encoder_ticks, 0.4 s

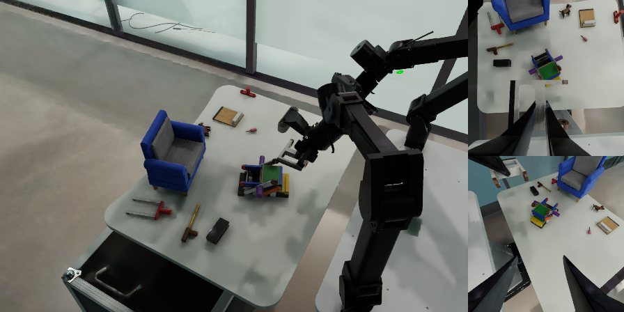R joints 1 56 31 -30 -40 -43, 233 -178 188, 40 65 -65, 85 -52 -1, 74. L joints -54 93 77 -55 -22 -46, 259 43 216, 47 -4 -88, -7 -100 0, 14. Camera 58 757 1024, 32 -58 -75, -88 -48 0
2057,2687,2403,1708,1593,1561,74,1430,3105,2928,1419,1798,1522,14

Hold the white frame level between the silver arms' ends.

2057,2687,2403,1708,1593,1561,74,1433,3238,3011,1505,1808,1588,0
